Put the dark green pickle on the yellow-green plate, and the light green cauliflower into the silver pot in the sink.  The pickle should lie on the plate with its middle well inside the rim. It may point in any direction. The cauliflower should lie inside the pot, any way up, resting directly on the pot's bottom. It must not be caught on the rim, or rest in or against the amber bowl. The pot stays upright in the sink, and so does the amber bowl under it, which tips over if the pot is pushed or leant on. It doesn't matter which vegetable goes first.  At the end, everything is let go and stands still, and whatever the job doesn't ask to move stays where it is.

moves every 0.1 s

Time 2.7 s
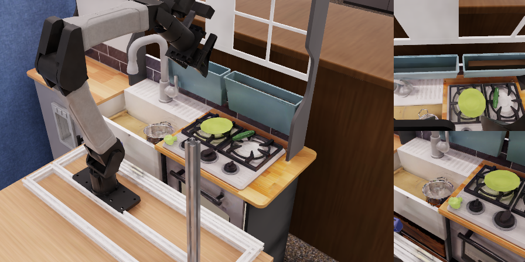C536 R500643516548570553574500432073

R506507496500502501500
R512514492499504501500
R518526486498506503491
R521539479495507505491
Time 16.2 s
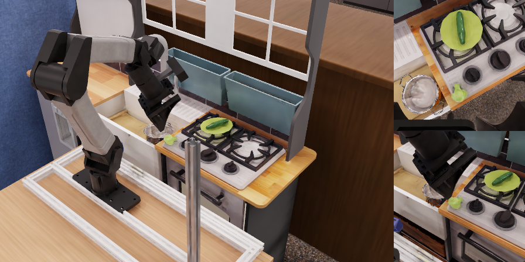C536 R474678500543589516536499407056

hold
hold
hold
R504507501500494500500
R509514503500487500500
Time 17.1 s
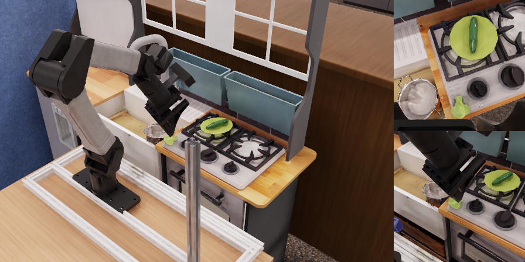C536 R479684502542587526550501414056

R504529500496485503500
R503526500497490503500
R501520501498493503500
R500515500498495502500
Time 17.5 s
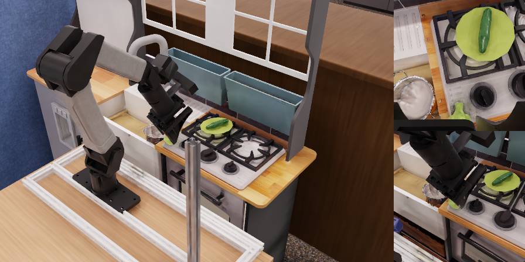C536 R480691502539588528559500419056

R500510500498497502500
R500507500499497502500
R501506500
R501505501
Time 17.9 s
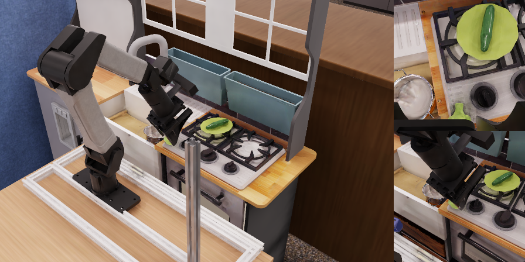C536 R480692502538588528560500420056

R500505500
R500505500
R500504500
R500503500
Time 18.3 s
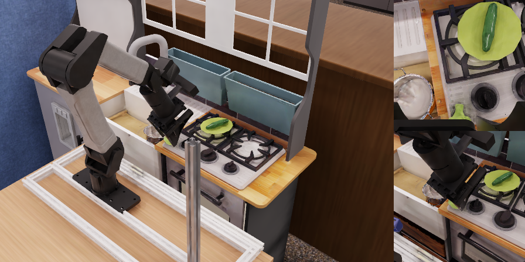C536 R480693502537589528561500421056

R500502500500500500460
R500501500500500500460
R500500500500500500460
R500500500500500500468
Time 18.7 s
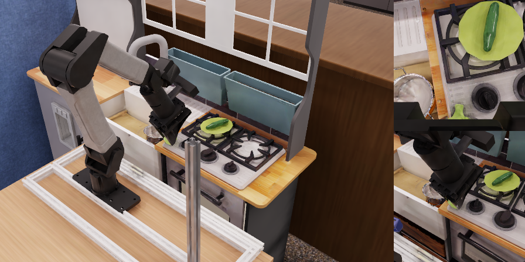C536 R480694502536589529561500421033

R500500500500501500468
R500500500500501500468
R502490503504501497490
R504480506507501495490
R501474515509500493490
R497472523510500493490
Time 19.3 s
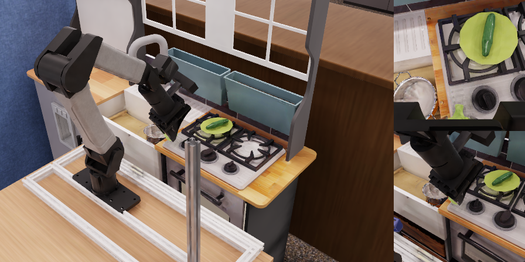C536 R480690504539586533562502422033

R488482531505501495490
R485487537503503497490
R488489538501504498490
R494490529502506498490
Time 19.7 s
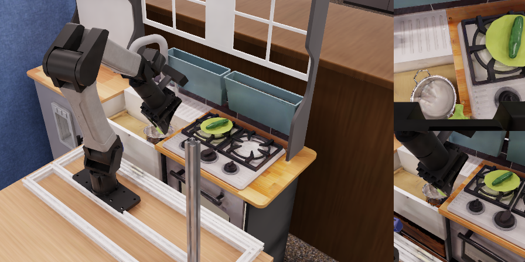C536 R474690512538586533565501424033

R496489526502506498490
R496489524502505498490
R496489525502504498490
R497489523503504498490
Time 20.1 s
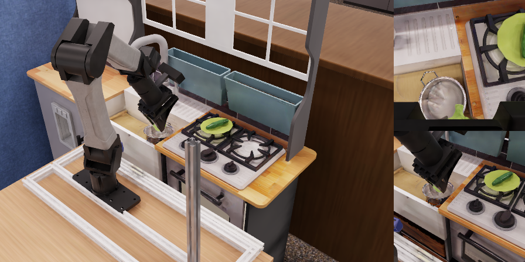C536 R471691517538587530563499422033

R498489520503503498490
R498488519503503498490
R498488519503502498490
R497489520503502498490
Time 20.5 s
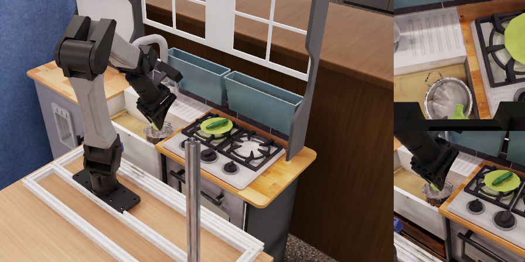C536 R470692519538588529562499422033

R497489519503502498490
R499489516503502498490
R501488514503502498490
R502487513503502498490
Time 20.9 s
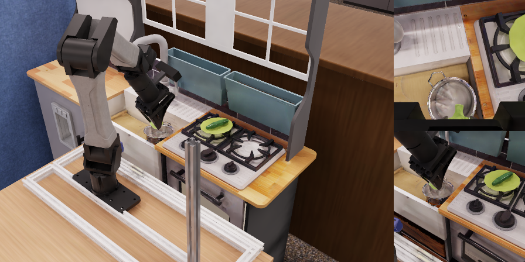C536 R469692520538588528562498422033

R502487513504502498490
R502488513504502498490
R502488512504502498490
R501490510503501498490
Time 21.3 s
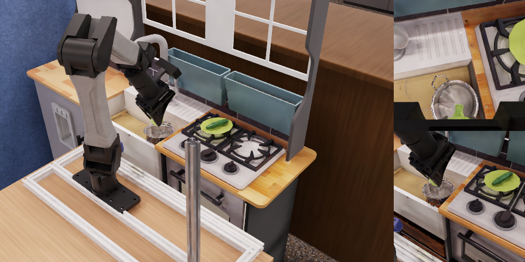C536 R469690523539587530561499421033

R501494506
R500498502
hold
hold
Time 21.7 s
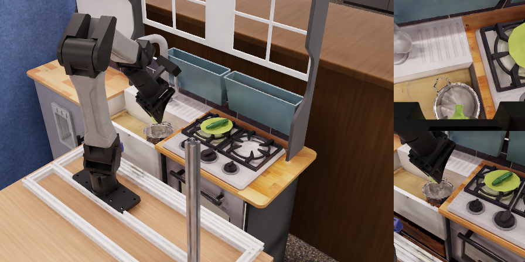C536 R469689524541586530561499420033

hold
R502510502499500502490
R504520505497500504490
R505529507497500504490
R505532507499499504490
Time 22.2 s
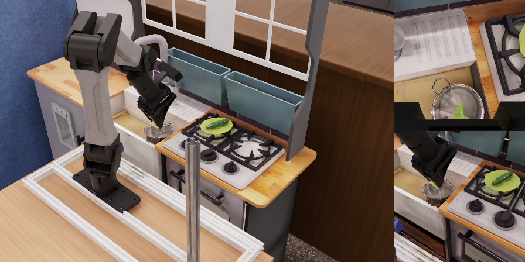C536 R470695525539588527561497420033

R504527504500499503490
R502526497499499503490
R500523492498499503490
R499521488497499503490
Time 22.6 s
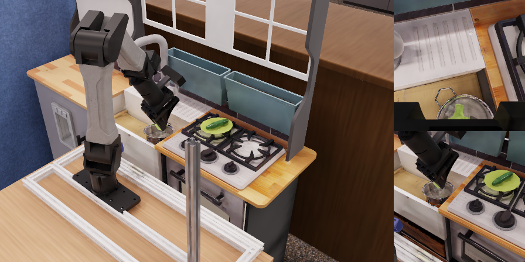C536 R471700530539587530560501420033

R497517485496498503490
R497514486496498502490
R498512487496498502490
R498512487497498502490
R498511487497498502490
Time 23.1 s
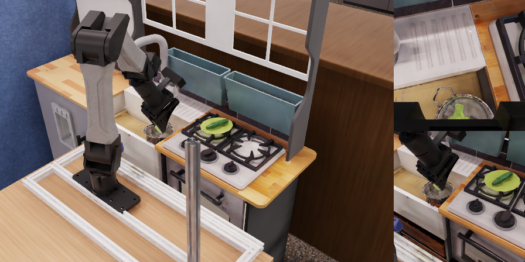C536 R471701529539587530560501420033

R498511487497499502490
R498509489497499502514
R499505494498499501514
R500502497499499501513
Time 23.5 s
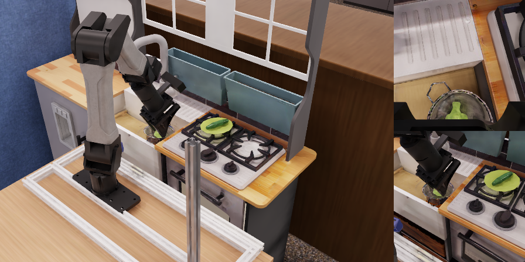C536 R471704526537589528561499421047

R500501499
hold
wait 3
R501493502503501499500
R502485505506501498500
